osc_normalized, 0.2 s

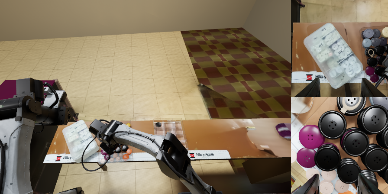R 246 156 75, 16 17 -97, 77 -63 2, 42. L 279 327 305, 46 1 -89, 0 -100 -1, 43. Camera -53 -2 815, 65 -3 -76, -3 -100 1

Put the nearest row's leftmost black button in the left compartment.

[-0.006, 0.004, -0.025, 0.007, 0.002, -0.002, 0.14, 0.000, 0.000, 0.000, 0.000, 0.000, 0.000, 0.14]
